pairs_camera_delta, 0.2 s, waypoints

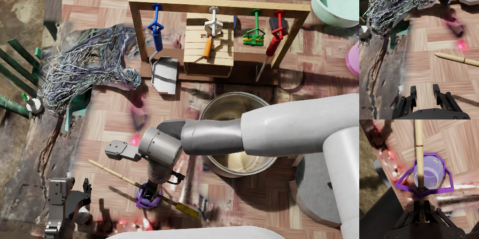R -67 197 834, -12 55 82, 43 -72 55, 9. L -280 175 872, 1 -57 82, 100 5 3, 31. Camera 967, 0 -35 -94

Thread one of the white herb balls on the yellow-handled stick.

R: position x=+0 y=+0 z=+0 grip=-9 | L: position x=-48 y=-58 z=+15 rotation rx=+4.0 ry=-4.2 rz=-7.9 grip=+1
